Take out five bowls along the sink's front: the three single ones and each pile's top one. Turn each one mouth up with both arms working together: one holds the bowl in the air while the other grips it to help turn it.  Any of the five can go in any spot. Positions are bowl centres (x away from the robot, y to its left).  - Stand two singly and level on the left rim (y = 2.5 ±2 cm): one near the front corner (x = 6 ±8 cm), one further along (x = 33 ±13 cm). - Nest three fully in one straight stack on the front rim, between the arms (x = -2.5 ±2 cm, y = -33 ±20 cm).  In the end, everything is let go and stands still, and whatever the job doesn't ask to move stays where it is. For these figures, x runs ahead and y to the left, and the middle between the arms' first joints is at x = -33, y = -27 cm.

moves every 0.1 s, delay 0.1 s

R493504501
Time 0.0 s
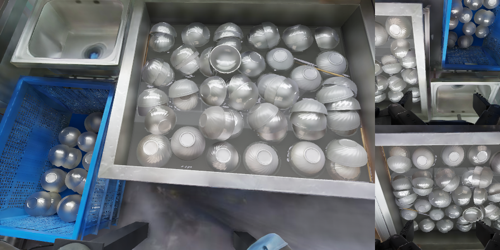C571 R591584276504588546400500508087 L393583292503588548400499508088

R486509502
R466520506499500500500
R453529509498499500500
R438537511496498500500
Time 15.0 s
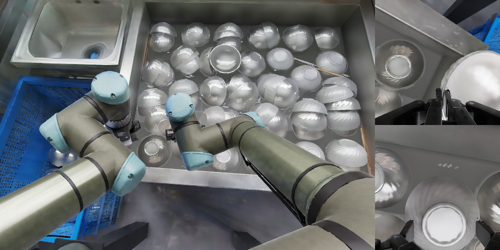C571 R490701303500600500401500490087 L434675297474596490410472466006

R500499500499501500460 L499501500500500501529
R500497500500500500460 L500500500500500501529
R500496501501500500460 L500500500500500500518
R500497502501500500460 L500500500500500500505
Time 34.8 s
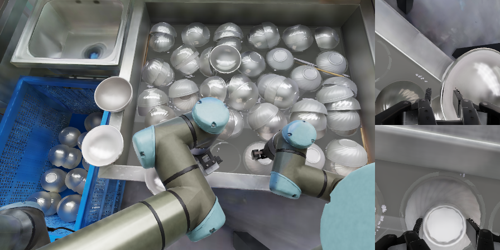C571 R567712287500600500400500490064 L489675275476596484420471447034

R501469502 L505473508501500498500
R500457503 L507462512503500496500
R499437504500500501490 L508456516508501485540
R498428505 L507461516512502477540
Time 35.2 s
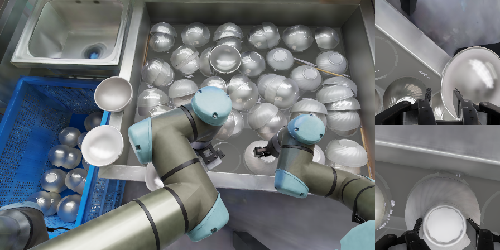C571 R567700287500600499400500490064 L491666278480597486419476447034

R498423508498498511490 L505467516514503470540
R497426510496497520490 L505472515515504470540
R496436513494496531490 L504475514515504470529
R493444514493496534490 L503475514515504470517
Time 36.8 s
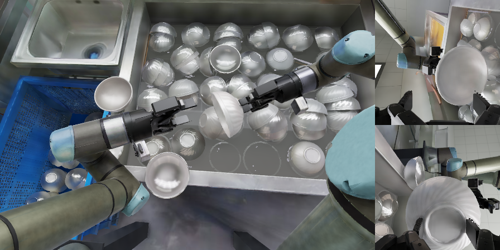C571 R527645314407507464493400497064 L501627305592520535482598493088

R489497504 L507500503
R495499502 L504500501
hold
hold
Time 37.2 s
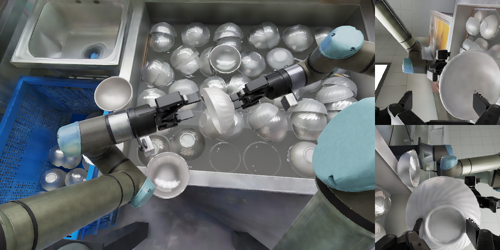C571 R524645315407507464494400498064 L502627306592519534482598493088

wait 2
L507501502500500500460
L514503504500500500460
L523505508500500500460
L528506510500500500462
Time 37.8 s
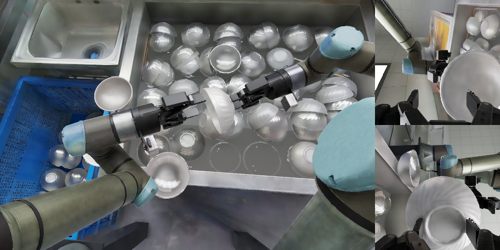C571 R524645315407507464494400498064 L506628307592519534482598493065

L524505509500500500477
L517504506500500500487
L507502503500500500463
L504501501500500500466
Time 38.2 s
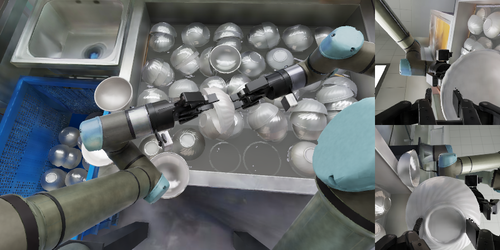C571 R524645315407507464494400498064 L513629310592519534482598494034

L501500500500499500466
L500500500500499500481
L500499500500500500495
L499499500500500500495
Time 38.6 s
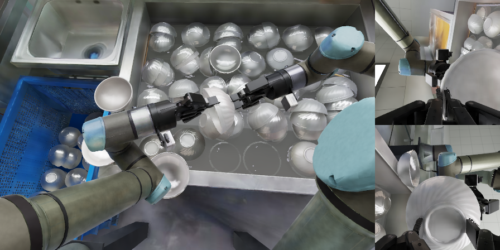C571 R524645315407507464494400498064 L514630310592519535482598493005

L499499500500500500495
hold
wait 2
R500499500500500501490 L501497501499500501495
R500498501499500503490 L502496501499500503495
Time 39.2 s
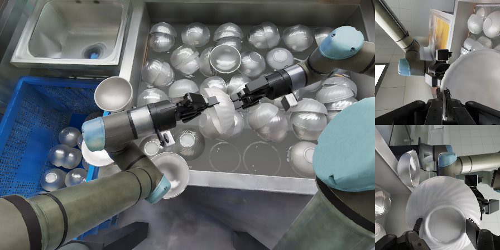C571 R524645315407506464494400498064 L514630310592520535481598493005

R500496501497500507490 L504492502497500507495
R500494501496500510490 L506490502497500510495
R501492501495501514490 L509486503495500513495
R502492501495501516490 L511486503495500515495
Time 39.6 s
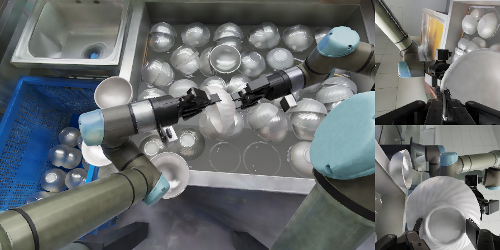C571 R524643315407494464505400502064 L515626311589532534471595489005

R502492501494500516524 L512487504494500515495
R502493501495500514524 L511488503495501514495
R510496502497500507524 L493490494495500513495
R517500502499500502518 L475491484495499512496
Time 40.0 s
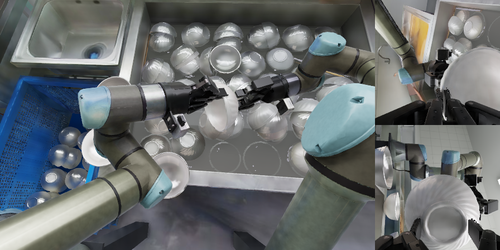C571 R525640315409477466522403508076 L518623312582548531455588483005

R539504498502501492505 L468497475490497520496
R554507493503502486500 L475502474485495529496
R564510487505503475500 L482507474483495536496
R561512485507503468500 L484511475483494536496
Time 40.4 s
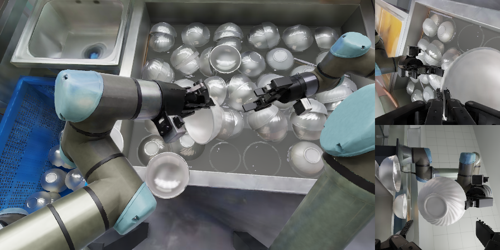C571 R539642314407488466511401505087 L509622304563573525434568469004

R558512483508504462500 L485519475482495536496
R556513483508504461500 L484522474482494536496
R554514482508505461500 L483530474482495536496
R554516482509504461500 L482533473483494536496
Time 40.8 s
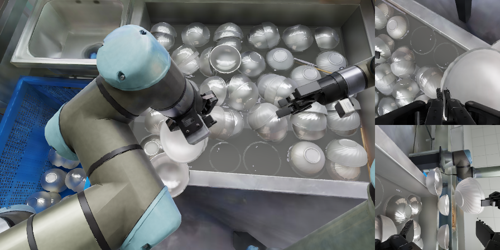C571 R560647308410535472465406495087 L503629294522597508415523452004

R554517482509505461500 L478541468483495533496
R554519482508504461500 L474545464485495531496
R553521481508505461500 L474550464490497519496
R553522481508504461500 L477549467495499510496
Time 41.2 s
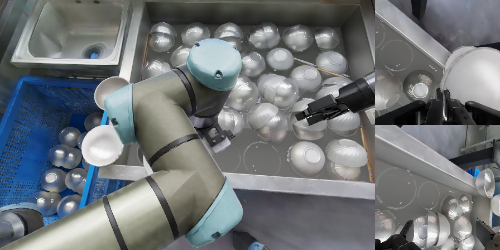C571 R580654302437576483425435489087 L494644283482597487418478447004

R552526481509505461500 L485540479
R551529481509504462500 L493527489
R550540480507504467500 L499513498
R550549480506503472500 L499507498
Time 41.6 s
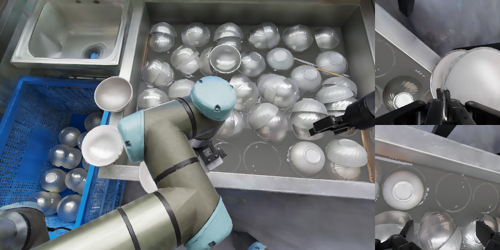C571 R599664295480598495403480488087 L489657276477596485420472447004

R540563483503502484500 L500502499
R530571486502501493500 L500502499
R516571492
R509565496
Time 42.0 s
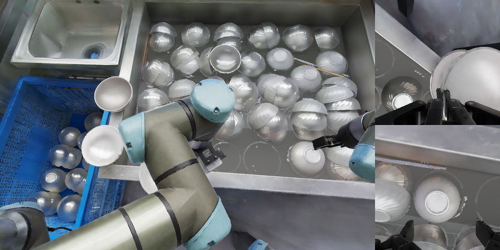C571 R613687290500600500401500490087 L489657276477596485420472447004

R502546499
R501531499
R500513499
R500506499
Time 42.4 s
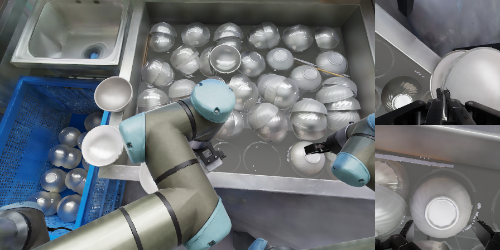C571 R614703289500600500401500490087 L489658275477596484420472447004

hold
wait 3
R501505499 L500505500
R501511498 L499511500
R501519497 L499519501499500499496
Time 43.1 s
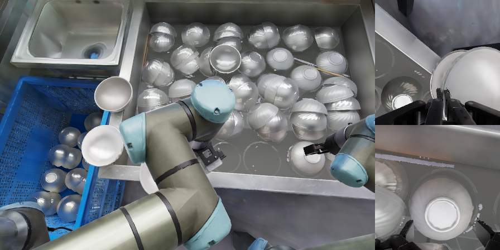C571 R614705289500600500401500490087 L489659275477596484420472447004

R501523498 L498524501
R500520499 L498524501
R500515499 L499522500
R500507499 L500517501
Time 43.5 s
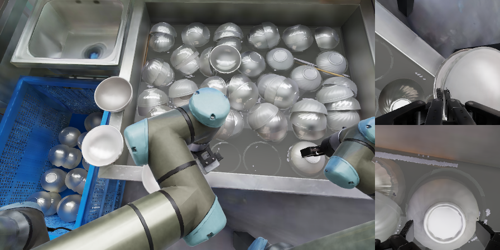C571 R615712288500600500401500490087 L489667275477596484420472447004

R500504499 L500514501
R500500500500500500460 L499508500
R500499500500500500460 L499505500
R500498500500500500460 L499502500499499500530
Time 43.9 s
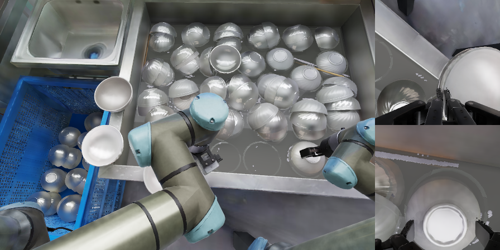C571 R615713288500600500401500490078 L489671276478596484420472447005

R500497500500500500460 L499501500499499500530
R500498500500500500460 L499501500499500500530
R500499500500500500460 L500499501500500500519
R500499500500500500460 L500499501500500500506
